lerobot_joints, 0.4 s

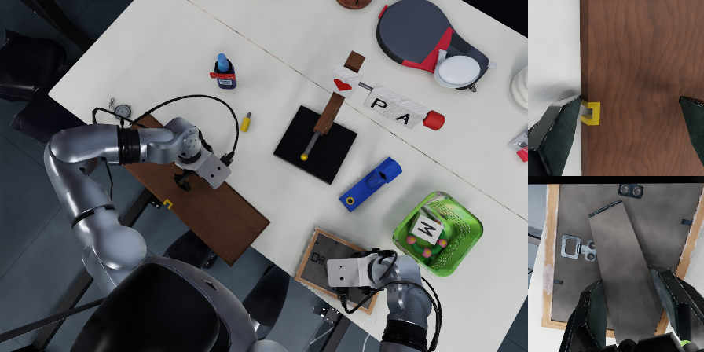R joints -52 -76 58 8 2 -30 74, 232 -207 42, -12 17 -98, 78 63 2, 39. L joints -63 80 -74 -21 -20 36 -64, 197 183 20, -18 -16 -97, -98 2 18, 70. Camera 137 -44 833, 18 13 -98, 59 -81 0
{"right_j1.pos": -52.3, "right_j2.pos": -76.5, "right_j3.pos": 57.8, "right_j4.pos": 7.5, "right_j5.pos": 1.5, "right_j6.pos": -30.4, "right_j7.pos": 73.8, "right_grip.pos": 48, "left_j1.pos": -63.2, "left_j2.pos": 79.8, "left_j3.pos": -74.5, "left_j4.pos": -21.1, "left_j5.pos": -20.1, "left_j6.pos": 35.9, "left_j7.pos": -63.6, "left_grip.pos": 85}

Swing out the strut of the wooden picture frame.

{"right_j1.pos": -50.0, "right_j2.pos": -86.1, "right_j3.pos": 56.9, "right_j4.pos": -28.2, "right_j5.pos": -14.7, "right_j6.pos": 2.1, "right_j7.pos": 69.3, "right_grip.pos": 0, "left_j1.pos": -63.2, "left_j2.pos": 79.8, "left_j3.pos": -74.5, "left_j4.pos": -21.1, "left_j5.pos": -20.1, "left_j6.pos": 35.9, "left_j7.pos": -63.6, "left_grip.pos": 86}
